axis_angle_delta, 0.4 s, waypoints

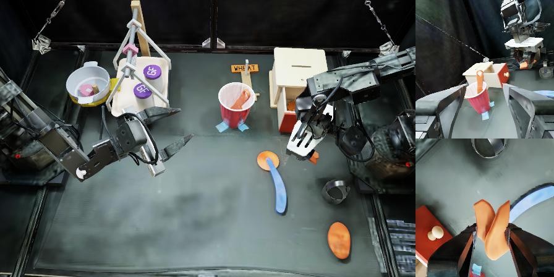R -29 -231 116, -6 -16 -99, -82 58 -4, 30. L -33 61 228, 52 -85 -3, -81 -48 -33, 54. Camera -427 -3 812, 52 1 -85, 3 -100 0

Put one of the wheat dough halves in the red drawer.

right position: 15.9 -1.9 3.1; rotation: 0.37 -0.31 -0.88 27.9; gripper: 0.0
left position: 0.0 0.0 0.0; gripper: 5.4
